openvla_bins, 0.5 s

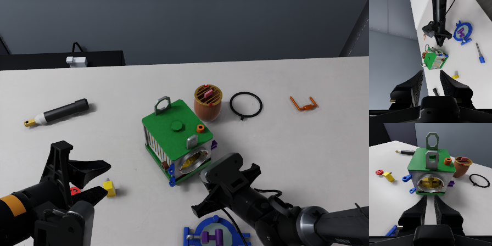R 52 115 702, -49 -25 83, 81 -47 34, 18. L -132 89 493, 55 -20 81, -20 91 36, 40. Camera 719, 0 -59 -81

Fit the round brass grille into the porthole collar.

130 73 69 137 107 145 44 128 128 128 128 128 128 104
